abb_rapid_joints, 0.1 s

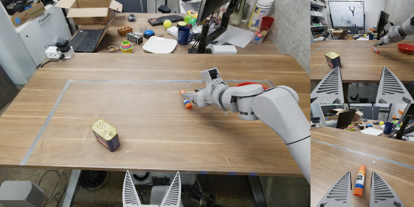R joints -18 13 -24 -78 9 -60 -9, 732 113 70, 72 31 -61, 40 -92 0, 59. L joints 126 -14 -7 -163 2 17 -17, 340 260 143, 93 -1 -37, -1 -100 0, 119. Camera 145 244 632, 68 2 -73, 2 -100 -1
T_ROB_R: MoveAbsJ [-17.6,12.7,-24.4,-77.5,8.7,-59.6,-8.7], vmax, fine, tool0;
T_ROB_R: g_MoveTo 59.4;
T_ROB_L: MoveAbsJ [125.9,-14.0,-7.4,-163.2,2.1,17.4,-16.6], vmax, fine, tool0;
T_ROB_L: g_MoveTo 118.8;

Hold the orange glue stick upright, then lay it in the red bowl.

T_ROB_R: MoveAbsJ [-16.0,13.3,-24.7,-69.5,8.6,-53.4,-8.2], vmax, fine, tool0;
T_ROB_R: g_MoveTo 58.9;
T_ROB_L: MoveAbsJ [126.4,-9.7,-8.0,-163.2,-1.0,17.5,-12.6], vmax, fine, tool0;
